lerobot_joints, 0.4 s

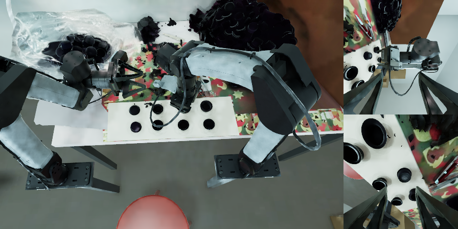R joints 42 99 66 -60 0 -19, 215 -118 64, -3 -4 -100, 88 -48 -1, 58. L joints -23 104 32 71 71 -90, 256 28 163, -7 -100 -1, 3 -1 100, 73. Camera -103 -55 719, 39 -2 -92, -5 -100 0
{"right_j1.pos": 42.3, "right_j2.pos": 99.0, "right_j3.pos": 66.4, "right_j4.pos": -60.1, "right_j5.pos": 0.3, "right_j6.pos": -19.4, "right_grip.pos": 60, "left_j1.pos": -23.0, "left_j2.pos": 104.4, "left_j3.pos": 32.0, "left_j4.pos": 70.8, "left_j5.pos": 70.9, "left_j6.pos": -89.9, "left_grip.pos": 75}

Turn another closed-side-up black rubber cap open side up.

{"right_j1.pos": 41.5, "right_j2.pos": 99.5, "right_j3.pos": 64.4, "right_j4.pos": -55.7, "right_j5.pos": 0.3, "right_j6.pos": -19.7, "right_grip.pos": 61, "left_j1.pos": -23.0, "left_j2.pos": 104.4, "left_j3.pos": 32.0, "left_j4.pos": 70.8, "left_j5.pos": 70.9, "left_j6.pos": -89.9, "left_grip.pos": 76}
